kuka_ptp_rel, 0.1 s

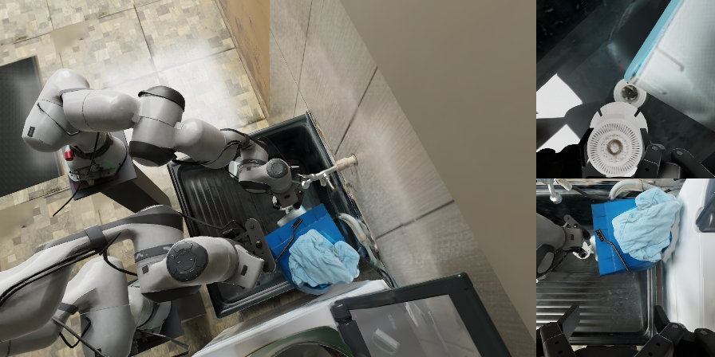R joints -10 -48 7 -160 8 128 -9, 369 -299 1183, 29 -1 -96, 0 -100 1, 88. L joints -37 65 4 -88 -11 159 16, 577 -75 701, 9 -7 -99, -67 -74 -1, 56. Camera 377 -398 2134, 11 28 -95, 93 -37 0

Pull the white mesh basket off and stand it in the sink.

R: GRIP(87.0)
L: PTP_REL {A1 0.17, A2 0.31, A3 -0.16, A4 0.27, A5 0.01, A6 0.08, A7 0.04}
L: GRIP(16.9)
